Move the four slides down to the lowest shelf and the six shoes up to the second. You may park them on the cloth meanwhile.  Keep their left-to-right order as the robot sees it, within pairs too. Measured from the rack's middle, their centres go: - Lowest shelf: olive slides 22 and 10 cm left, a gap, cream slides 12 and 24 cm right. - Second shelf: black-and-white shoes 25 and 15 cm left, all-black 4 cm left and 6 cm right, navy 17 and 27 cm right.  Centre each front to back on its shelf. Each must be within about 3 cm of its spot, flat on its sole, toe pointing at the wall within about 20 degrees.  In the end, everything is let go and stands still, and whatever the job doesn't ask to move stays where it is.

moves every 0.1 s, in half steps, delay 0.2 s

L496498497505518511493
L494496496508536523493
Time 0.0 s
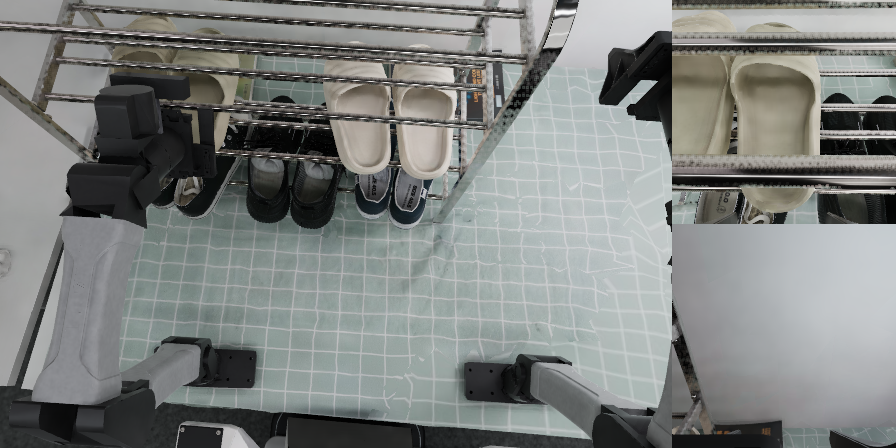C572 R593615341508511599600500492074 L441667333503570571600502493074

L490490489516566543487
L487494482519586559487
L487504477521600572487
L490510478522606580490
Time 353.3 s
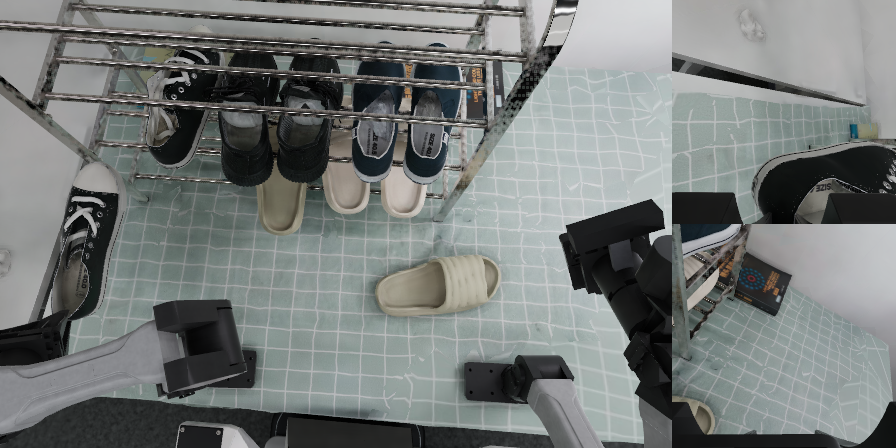C572 R594661294507559581588459523049 L393680268463568564511435575015

L517460532523502502490
L517460532523502502490
L517460532523502502490
L517460532523502502490
L516462530522502501490
L512466525522502499490
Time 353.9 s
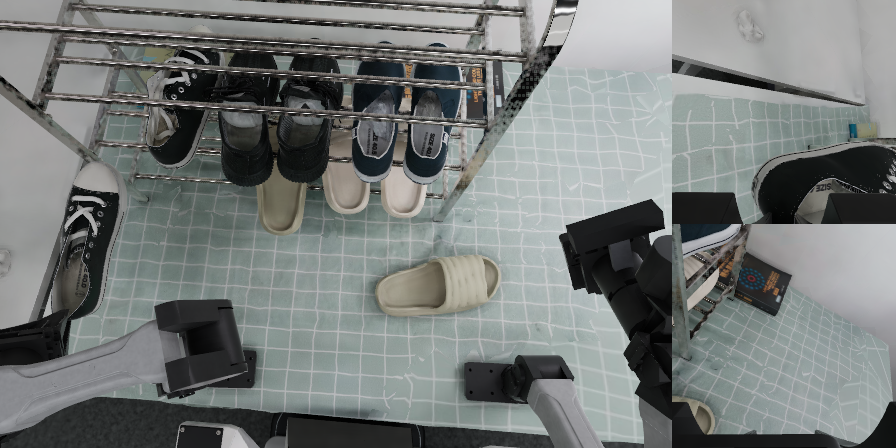C572 R594661294507559581588459523049 L393680268463567564512434575015

L505474520517500499490
L501478515513500500490
L499480512511500499490
L499482512511500499490
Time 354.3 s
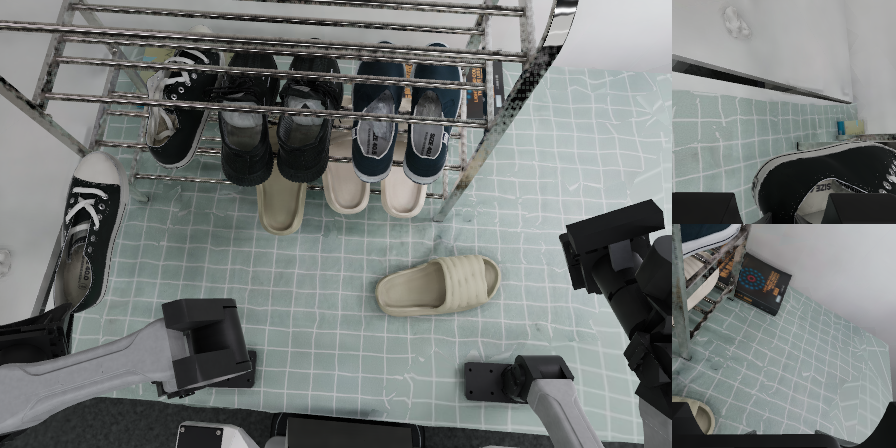C572 R594661294507559581588459523049 L395678270464564568512431571015

L499480512511500499490
L499482512511500499490
L499482512511500499490
L509474518515504495490
L516466525519506493490
L527456538522502481490
L532452549521494470490
L518444558510488475490
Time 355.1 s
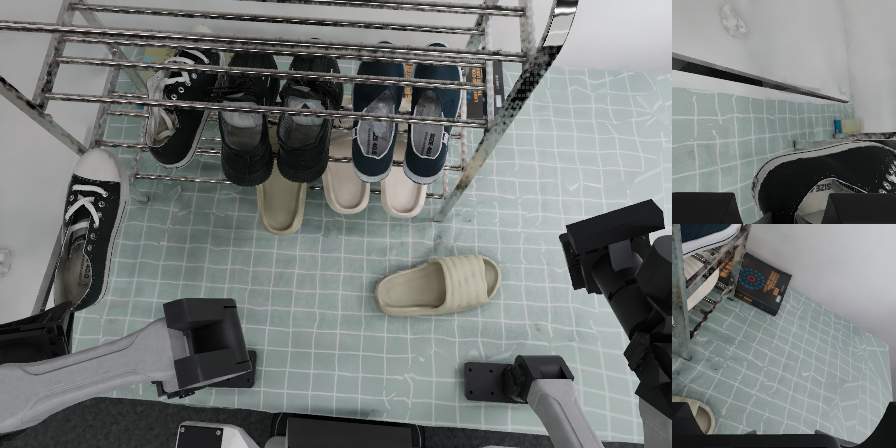C572 R594661294507559581588459523049 L396676271465563569512430570015

L502440561499480485490
L495438564491476495490
L482438564487472502490
L470446572486470502490
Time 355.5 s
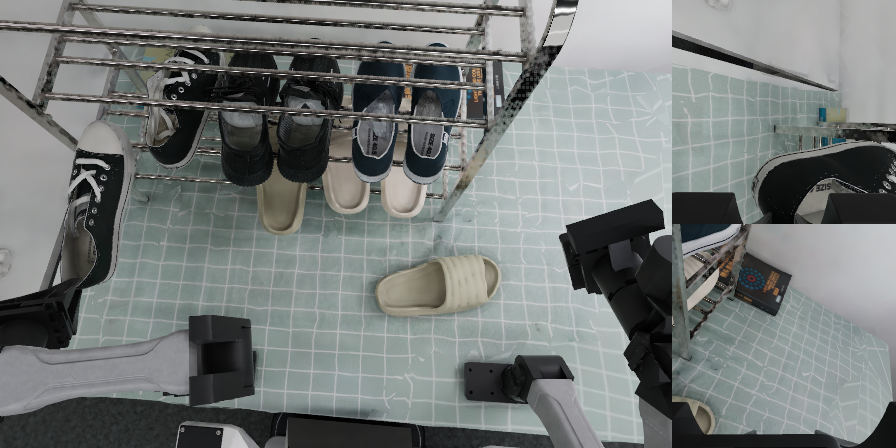C572 R594661294507559581588459523049 L401669280472566570505428569015

L458450580486468502490
L454454590488468508490
L454456599493470512490
L455456607497474517490
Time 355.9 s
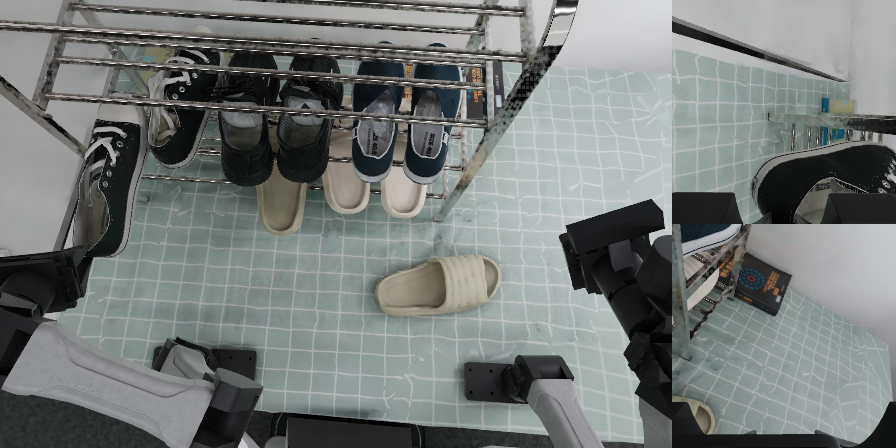C572 R594661294507559581588459523049 L407663292475575562502436577015

L459452610501478522490
L463452608505482520490
L465456603507484519490
L467462595506484517490
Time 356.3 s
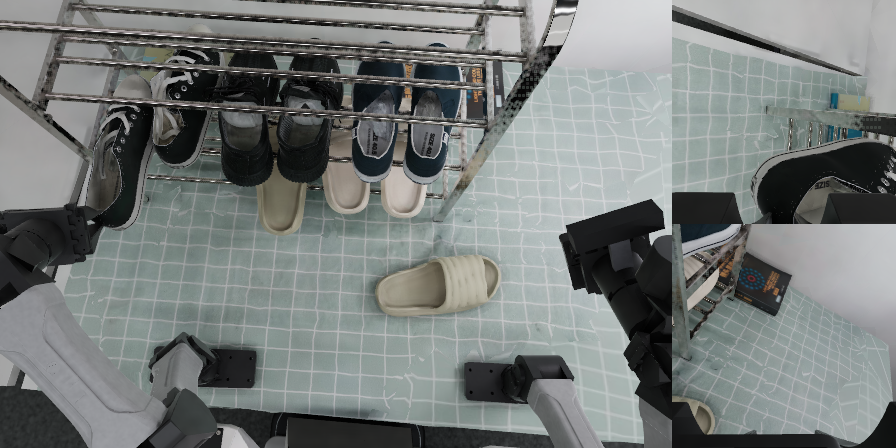C572 R594661294507559581588459523049 L410662305477582552500446584015

L473468588503486516490
L473468583506486517490
L473470583509488518490
L470472583510490517490
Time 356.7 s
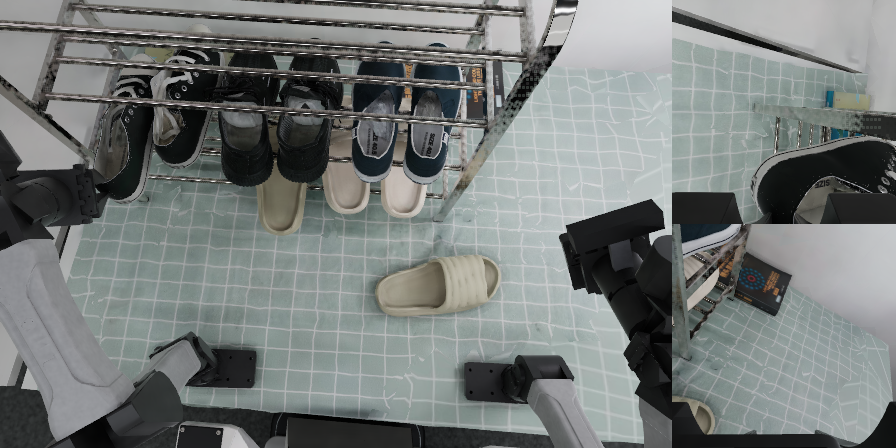C572 R594661294507559581588459523049 L412660316477585548499451587015

L470472583511490519490
L469474583516492519490
L466474582518492520490
L464488570518492520490
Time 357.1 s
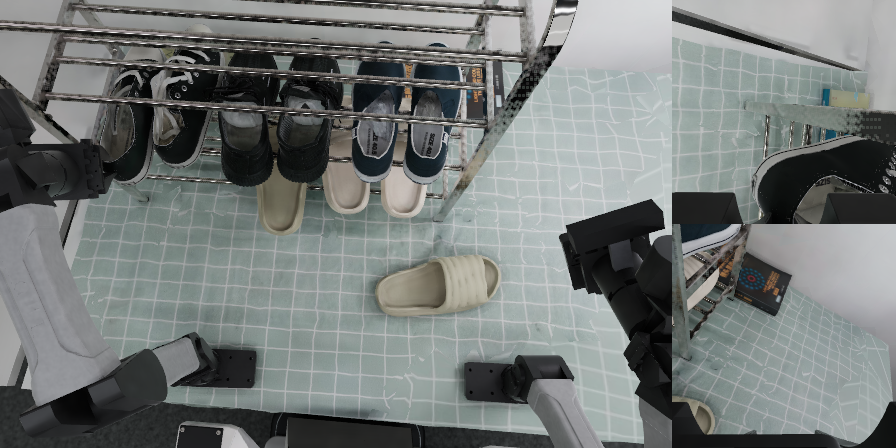C572 R594661294507559581588459523049 L413659323477586545499454589015

L462500564518492520490
L461508549512494521490
L462518538506494517490
L462516536506494517490
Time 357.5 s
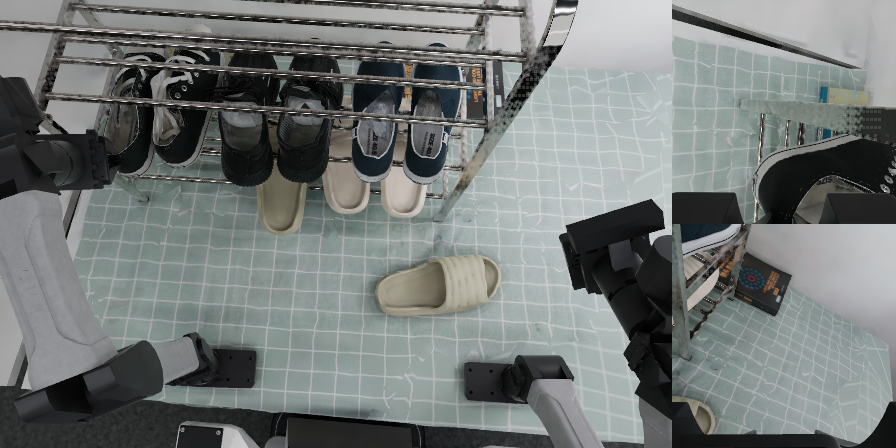C572 R594661294507559581588459523049 L414660326477586545499454589015

L462514536506494517490
L462514536507494519490
L462514536506494517490
L462514536506494517490
L462514536506494517490
L462514536506494517490
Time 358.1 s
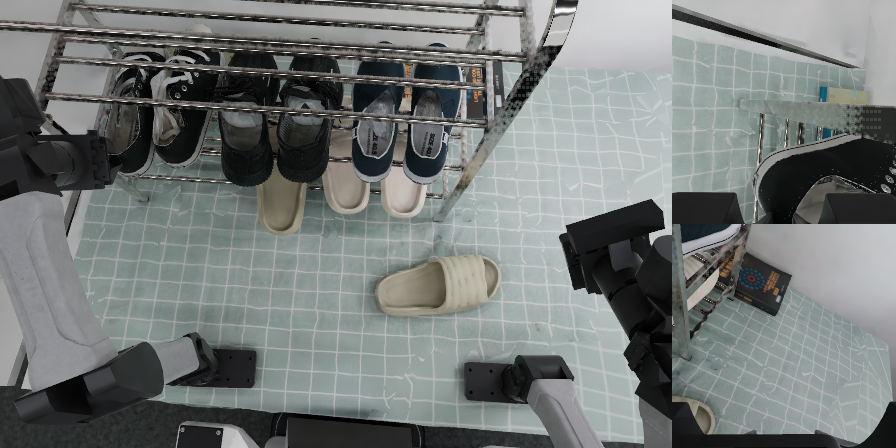C572 R594661294507559581588459523049 L414660326477586545500454589014

L462514536506494517490
L462514536506494517490
L462514536506494517490
L464512537506494517490
L464512537506494517490
L464512537505494515490
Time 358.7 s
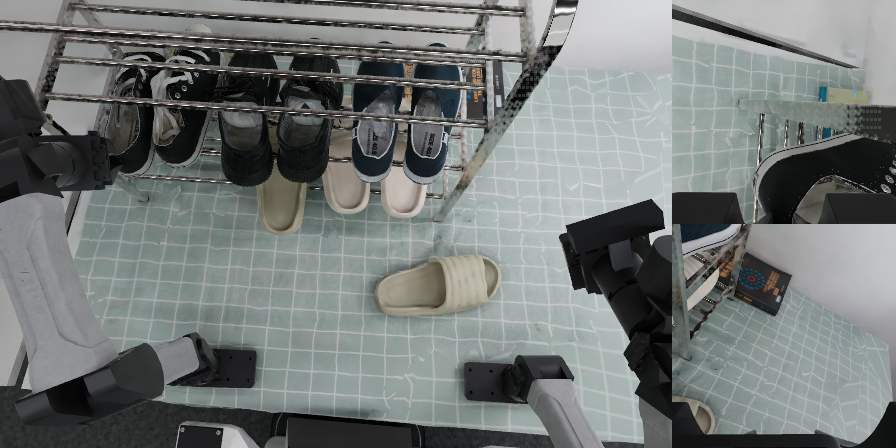C572 R594661294507559581588459523049 L414661326477586545500453588014

L483508519502498508516
L501502502500500500516
L499502503500498500531
L496504500499498503514
L491506500496498506508
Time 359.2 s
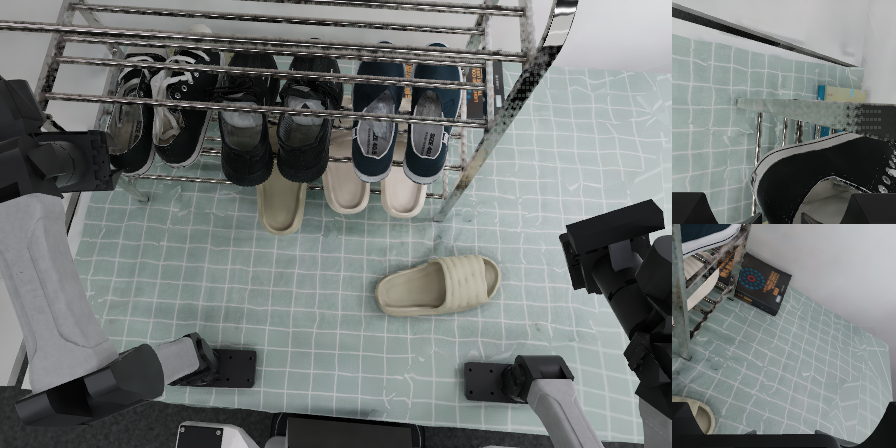C572 R594661294507559581588459523049 L415660327478586546499452588035

L488506499497498508500
L488506499497498508500
L488506499497498508500
L488506497497498508500
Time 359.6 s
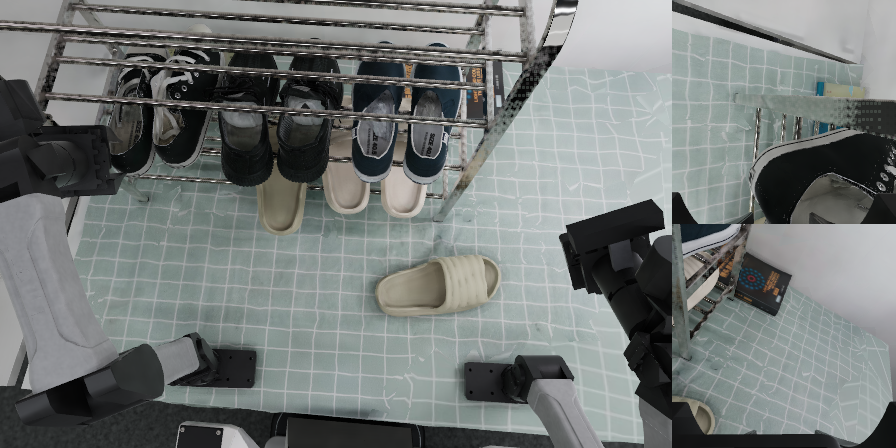C572 R594661294507559581588459523049 L415660327480586547499452588046

L495492485498498505500
L503476474500498504500
L507456463506498504500
L508434456512498507500
L507442455513510527500
L503464454508522545500
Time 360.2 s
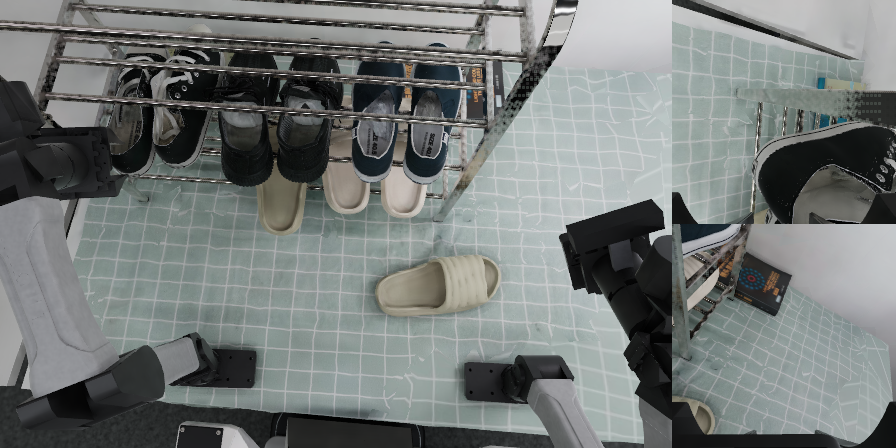C572 R594661294507559581588459523049 L417658325482586548498451587046

L512502464502540570500
L516534477498554589500
L521560488497568601500
L517562494500574608500
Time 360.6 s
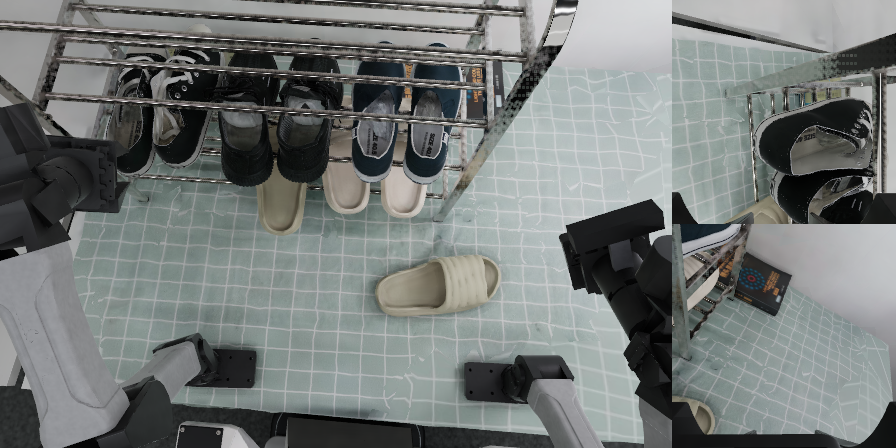C572 R594661294507559581588459523049 L424652318478579558519445581046

L519560498506578610500
L522554499509582608500
L520548504515580606500
L520542506516578603500
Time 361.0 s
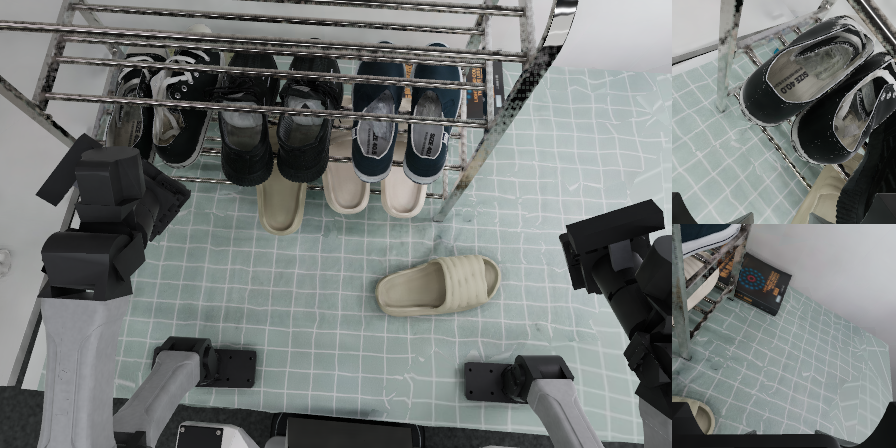C572 R594661294507559581588459523049 L437667312478571567573466559046

L522540509520578603500
L526538512520578603500
L528538513523578604500
L533532513526576603500
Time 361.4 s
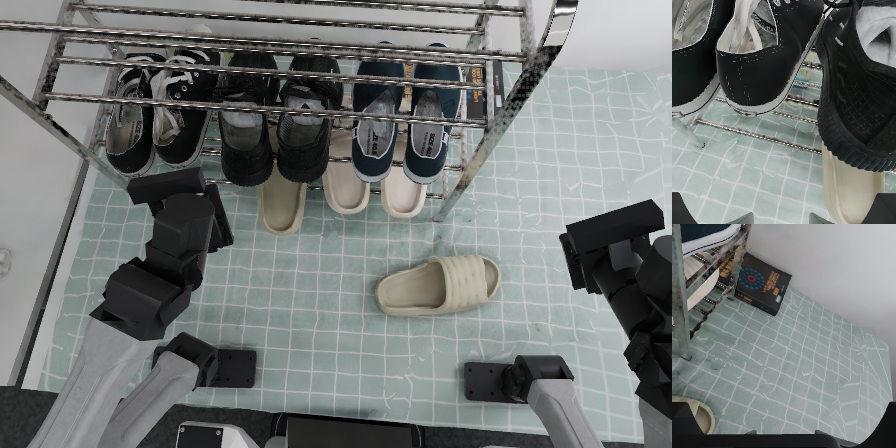C572 R594661294507559581588459523049 L447680308489560579599503511046

L537530513529574604500
L539528513531570603500
L541528512533568604500
L545528510536566605500
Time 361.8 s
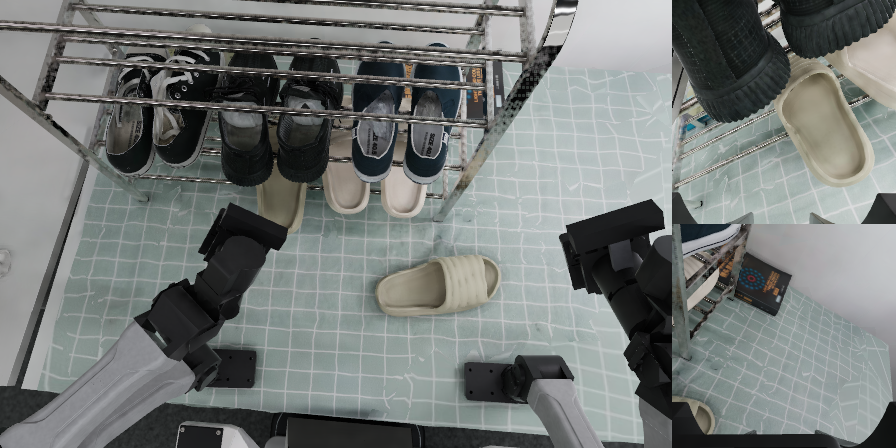C572 R594661294507559581588459523049 L457691306505554584581547465046

L545528505535560598500
L543528502535556592500
L528514502530538568500
L514502502523524544500
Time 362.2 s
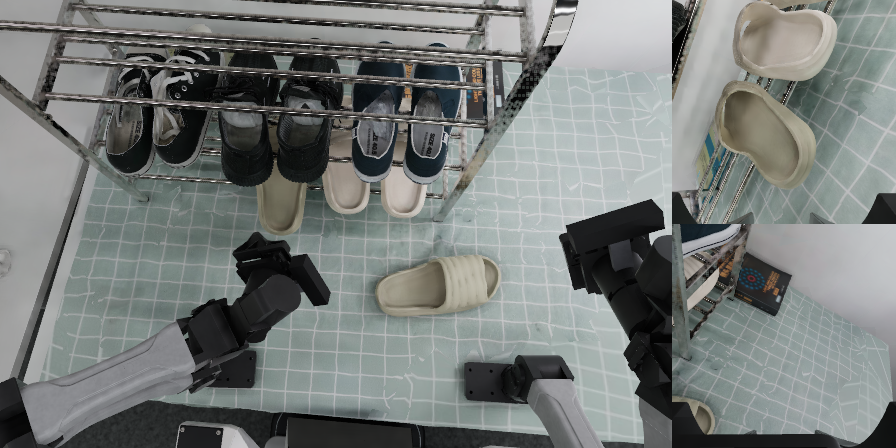C572 R594661294507559581588459523049 L467702303518551584532578446046

L502484510520508524500
L494482512518500516500
L488486512516496515500
L485490511515494513500
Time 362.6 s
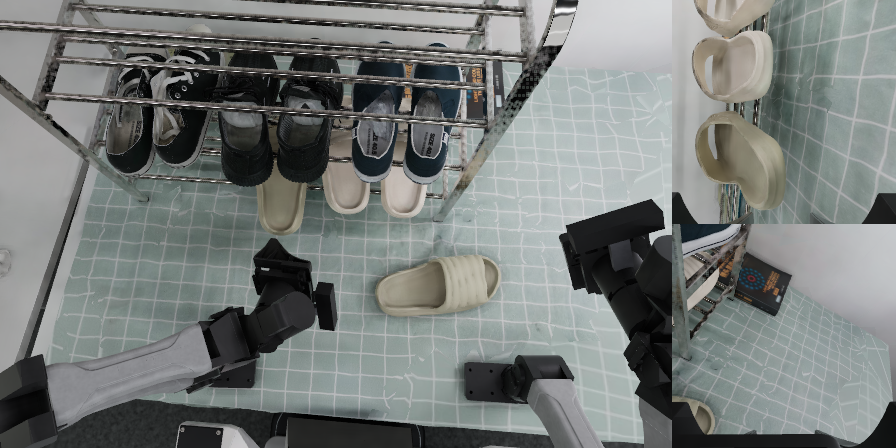C572 R594661294507559581588459523049 L472705302523551583507584446046

L485492509513494514500
L485490509512494512500
L484492508512494512500
L484492508512492512500
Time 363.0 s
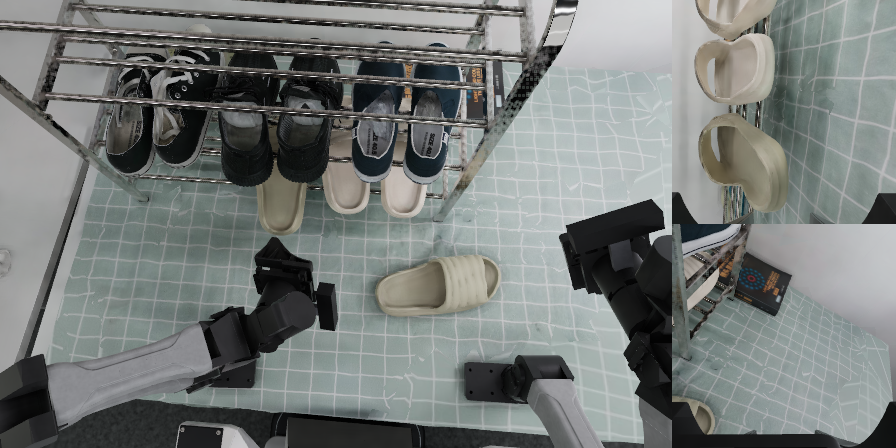C572 R594661294507559581588459523049 L472705302523550583505585447046

L485492509512494512500
L485492509512494512500
L484490508512494512500
L484490508514494511500
L485490509514492511500
L485490509512492512500
L484490508512494512500
L484490508512494512500
L484490508514494511500
L484490508513494509500
L484490508513494509500
L485490509513494509500
L486488509513494509500
L486488509513494509500
L484490508513494509500
L484488508513494509500
L484488508513494509500
L485488509513494509500
L486488509513494509500
L497496512511498508500
L507502519509502505500
L513508532510504506500
L512514541510504506500
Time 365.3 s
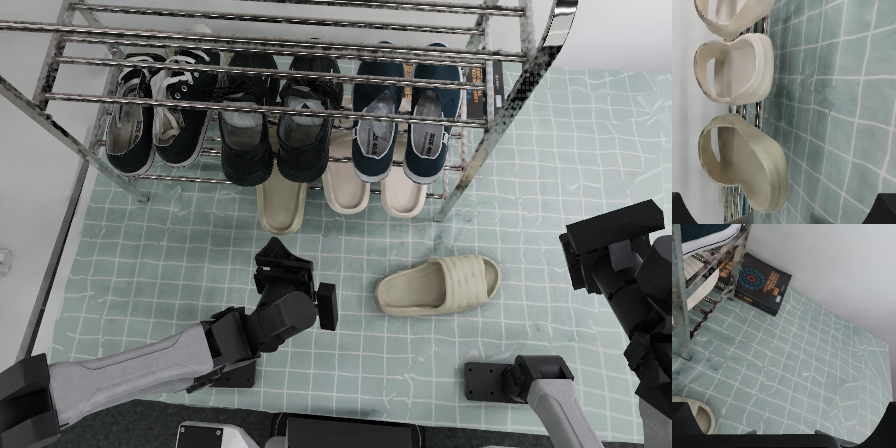C572 R594661294507559581588459523049 L473705302523550583505585448046

L509516547511500508500
L510514549512500507500
L507510548512500507500
L503508545512500506500
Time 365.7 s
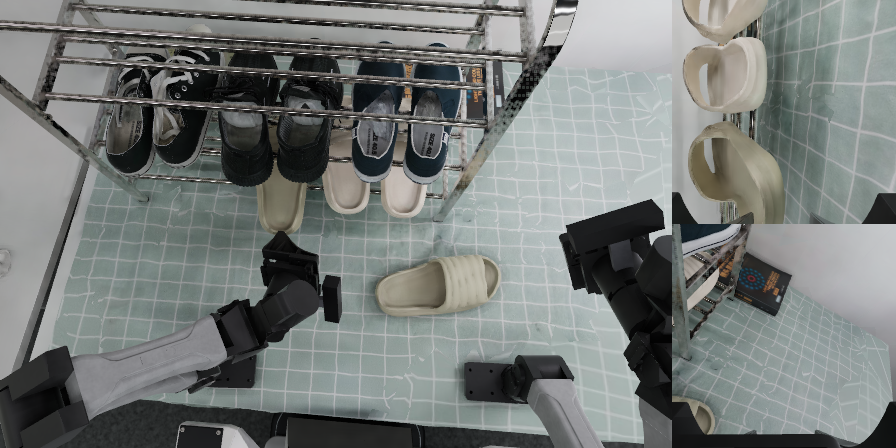C572 R594661294507559581588459523049 L475709307524551583503585447046

L500504542512498506500
L498504538512498506500
L494504529510498506500
L491502524508496507500
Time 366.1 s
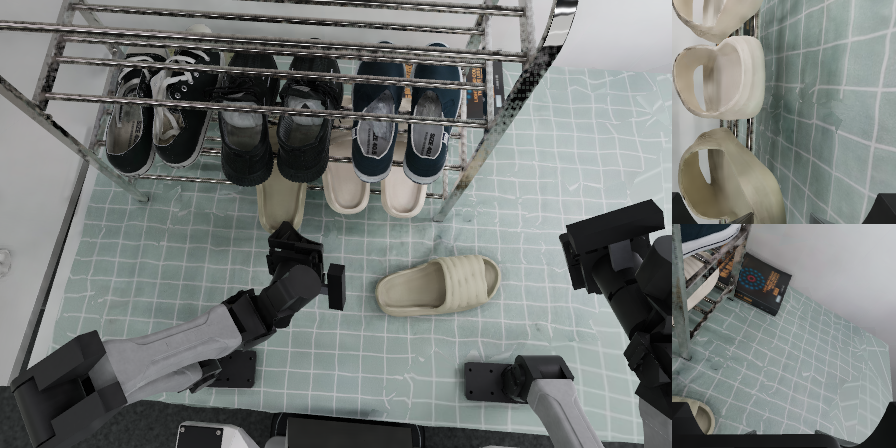C572 R594661294507559581588459523049 L477712312524550583502585448046

L490500516508496507500
L488500512507496510500
L487498510507496510493
L485496509507496510493
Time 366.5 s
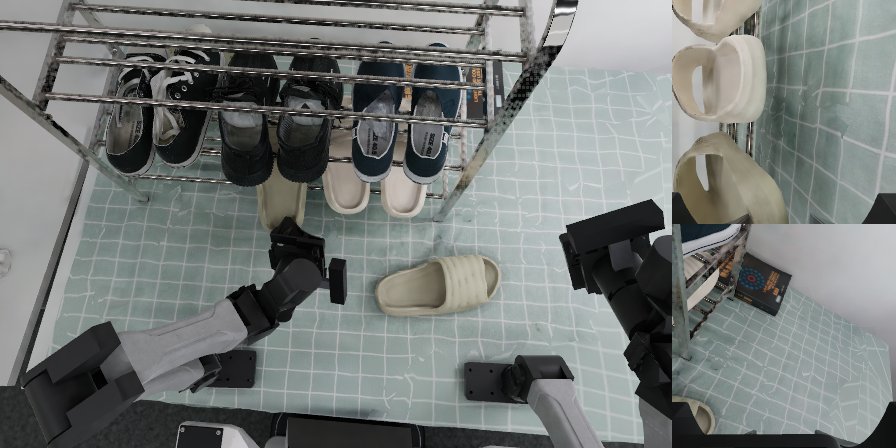C572 R594661294507559581588459523049 L477713315524550583503585448046

L485498509507496510487
L485498509507496510487
L485498509507496510487
L484498508507496510487
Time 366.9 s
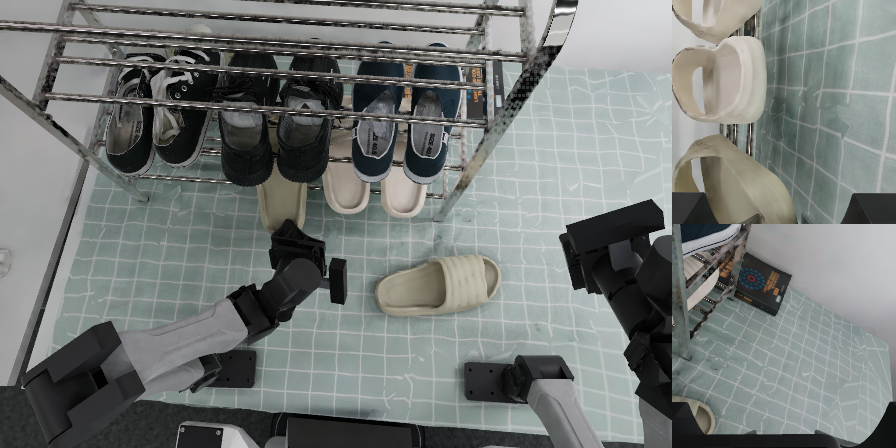C572 R594661294507559581588459523049 L477712315525550583503585448028

L484498508507496510487
L484498508507496510488
L484498508507496510489
L484500508507496510493
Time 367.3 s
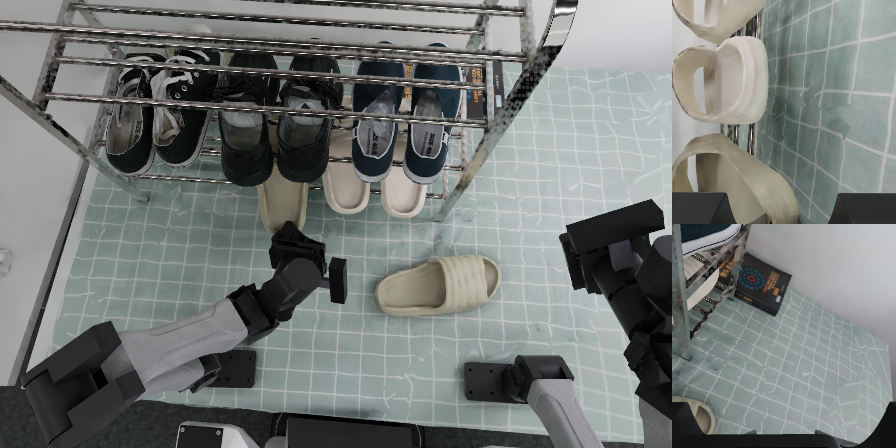C572 R594661294507559581588459523049 L477712315525549583503586448019

L485500505505496511493
L486494509505496511493
L487488510505496511490
L488476517504496509490
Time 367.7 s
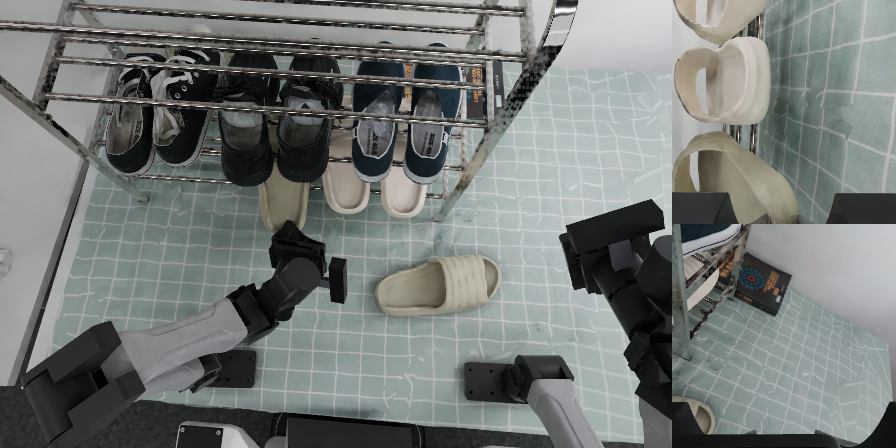C572 R594661294507559581588459523049 L477712315525549584503586449019

L488466521506494508490
L486472518505494506490
L485480511504492505490
L488484508504494505490
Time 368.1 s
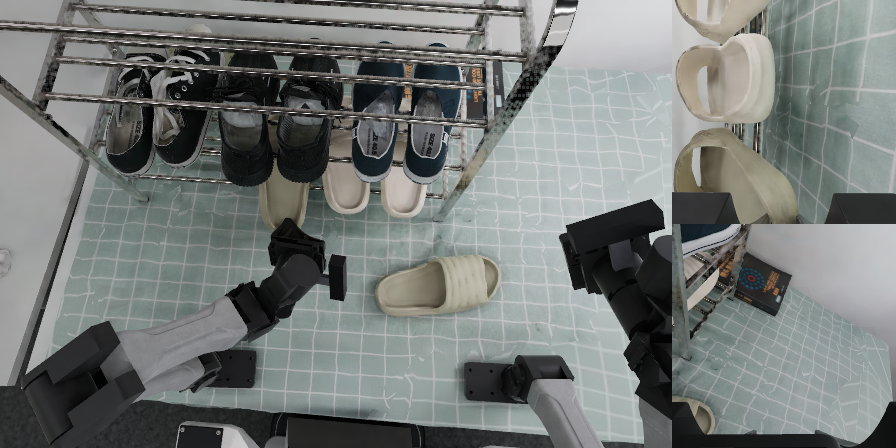C572 R594661294507559581588459523049 L477711317524549584502586449017

L488484508506494504490
L488484508506494504490
L488482508506494504490
L488482508506494504490
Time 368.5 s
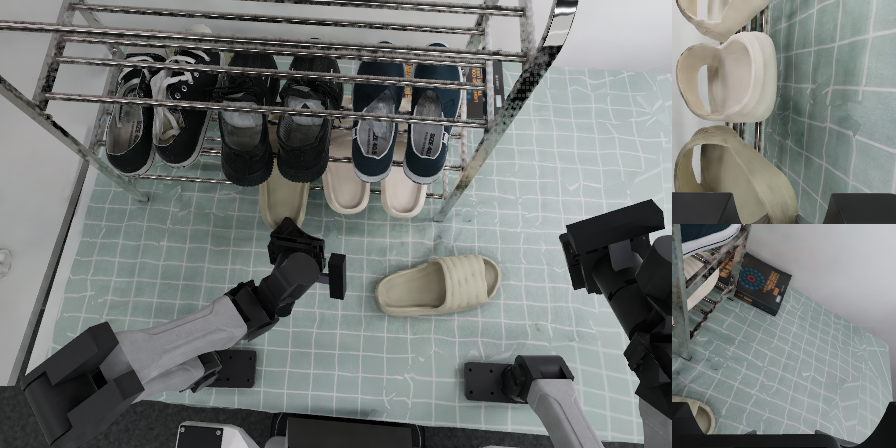C572 R594661294507559581588459523049 L477711317524549584502586449016

L488484508506494504490
L488484508506494504490
L488484508506494504490
L488484508506494504490
L488484508506494504490
L490484507506494504490
L490484507504494505490
L492484506506494504490
L492484506506494504490
L494484505505494502490
L494484505505496502490
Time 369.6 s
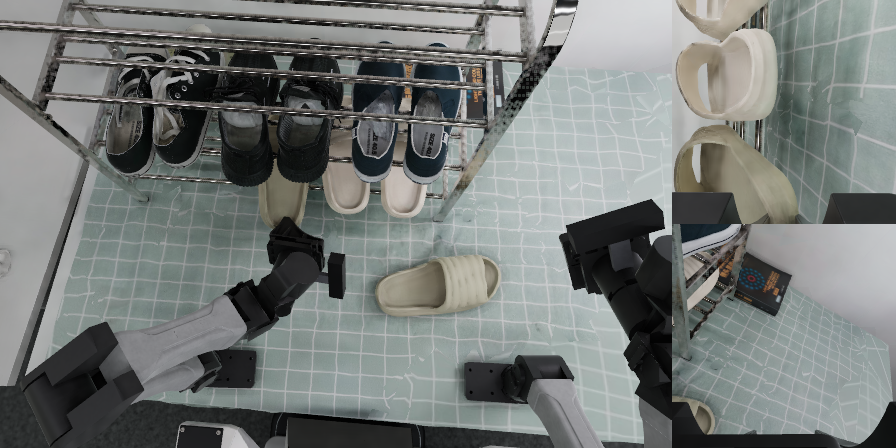C572 R594661294507559581588459523049 L476711317523549584502586449016

L494484505505496502490
L494484505505496502490
L495486504505496502490
L496486506505496502490
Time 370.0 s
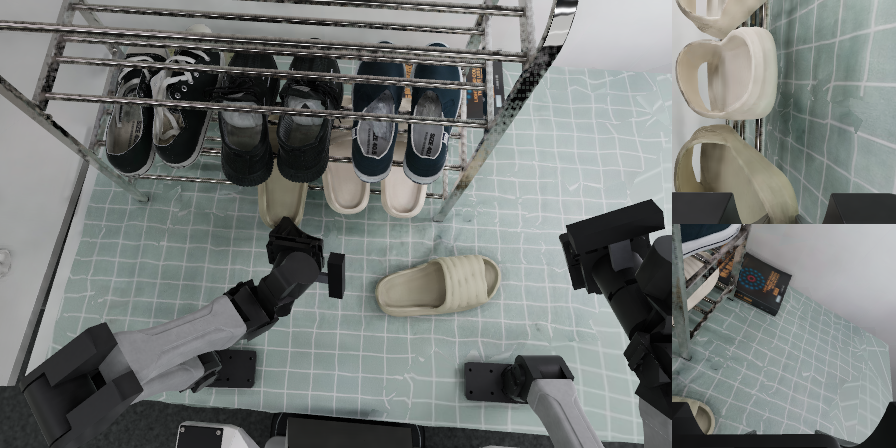C572 R594661294507559581588459523049 L476711317523549584501586449016

L496486506504496500490
L498486505504496500490
L498486505504496500490
L498486505504496500490
L498486505504496500490
L499488507504502498490
L498490510501510497490
L493490519498516492490
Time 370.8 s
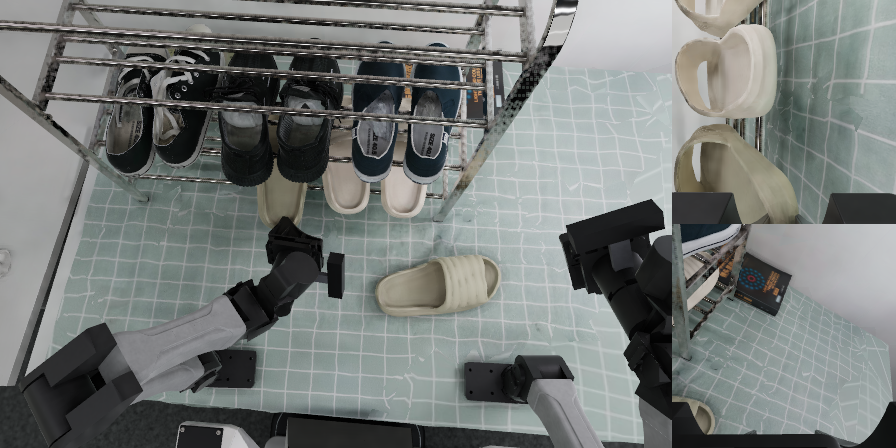C572 R594661294507559581588459523049 L475711317522549584501586449016

L491492524496522486490
L471510518489526490490
L456526510484528494490
L440526508486530498490
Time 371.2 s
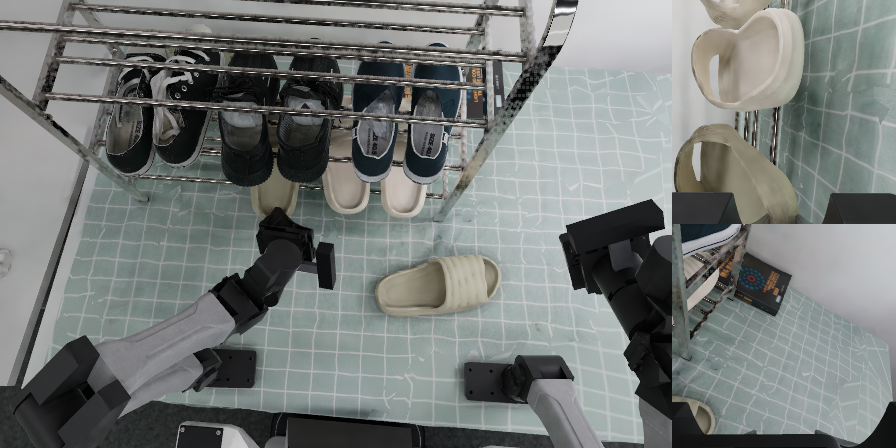C572 R594661294507559581588459523049 L471707322526548584504586449016

L436524506488530497490
L433506514496530495490
L437490521502530495490
L434492524502528495490
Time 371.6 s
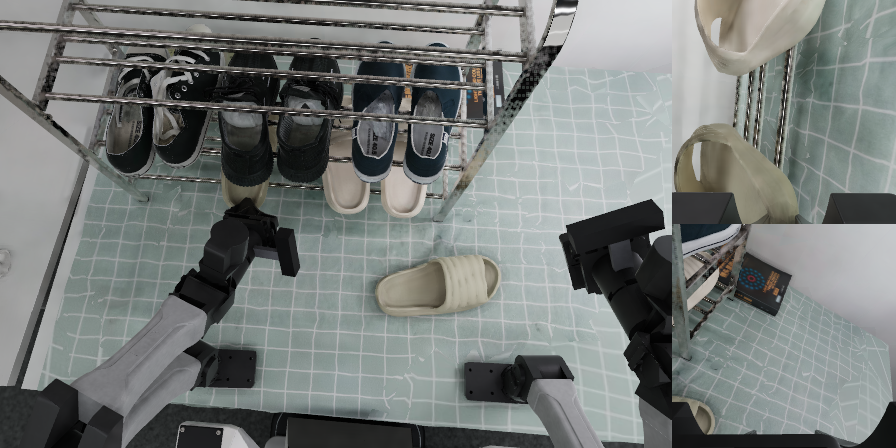C572 R594661294507559581588459523049 L455708326529550582507584446016

L433496527501528497490
L430492531501524497490
L428490534503522496490
L438490533504518498490
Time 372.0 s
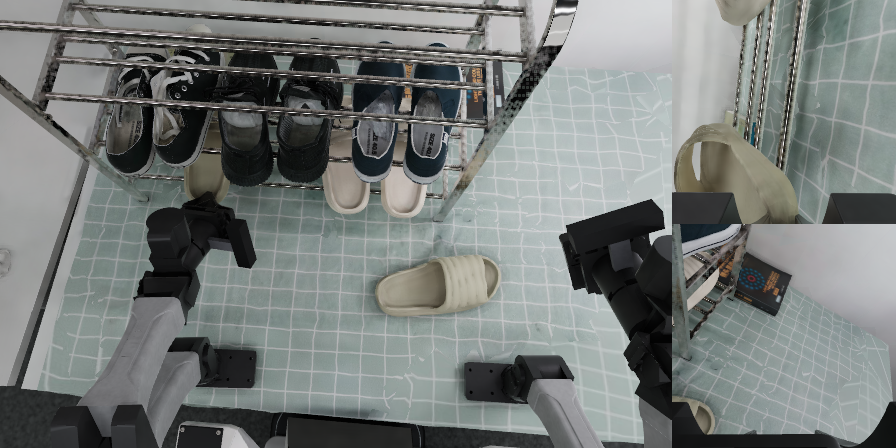C572 R594661294507559581588459523049 L436708330529551581509583444016

L448494531504516498490
L474500525502516499490
L483506521501512497490
L502510514500510496490
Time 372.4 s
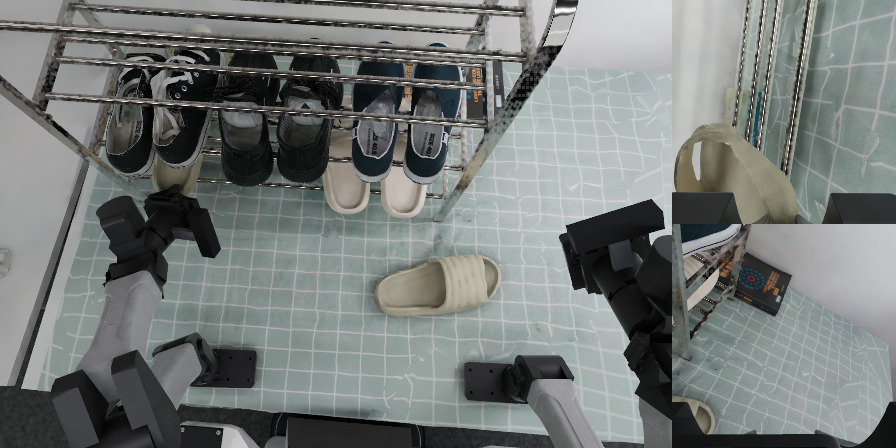C572 R594661294507559581588459523049 L421708334529552580509582443016

L509512509500508496490
L513506509500506496490
L512506507500506496490
L512506507500506496490
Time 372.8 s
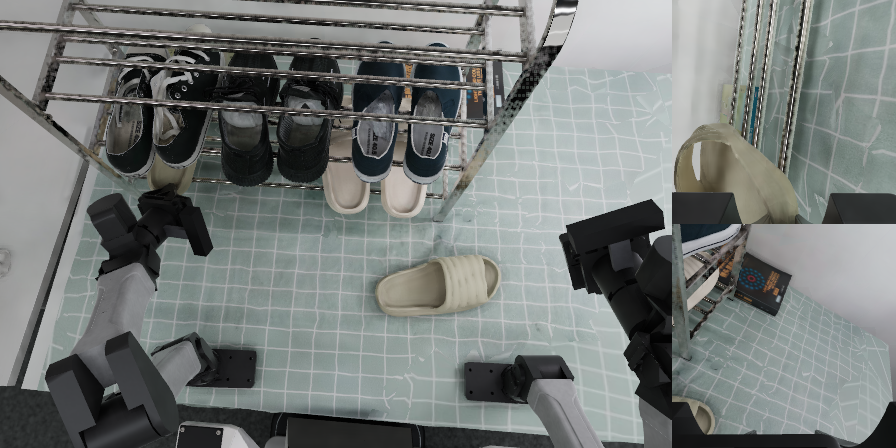C572 R594661294507559581588459523049 L418710334530553579509581442016

L513506509500506496490
L512506507500506496490
L512506507500506496490
L512506507500506496490
L512506507500506496490
L513506509500506496490
L511506508501506497490
L509506505
L505506502
L507506501
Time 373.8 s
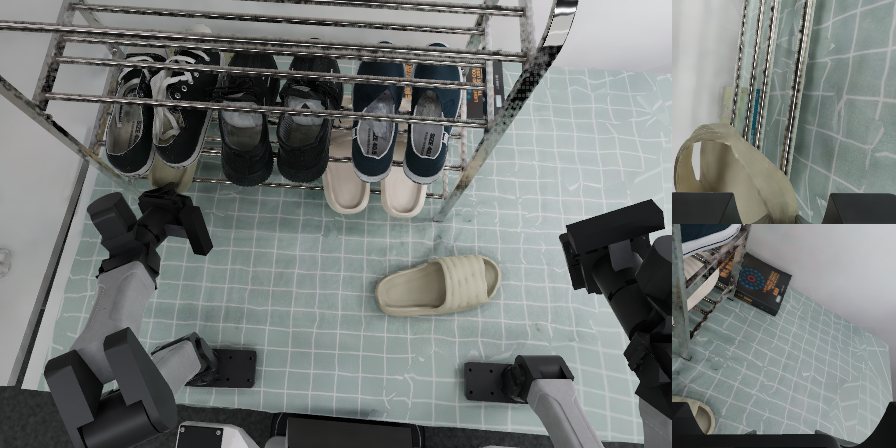C572 R594661294507559581588459523049 L419710335531552579509582443016

L507506501
L507506501
L505506502
L505506502
L507506501
L507506501
L507506501
L507506501
L507506501
L505506502
L504506500
L504506498
L504506498
